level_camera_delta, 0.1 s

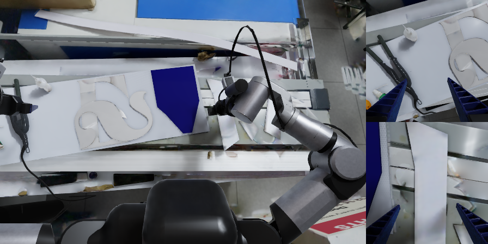R 213 829 276, -6 96 27, 98 0 20, 103. L -469 684 235, 6 93 37, 99 0 -17, 79. Camera 860, 5 96 26, 100 -5 0

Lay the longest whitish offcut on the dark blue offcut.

R501505499500500500501 L500500500500500500501
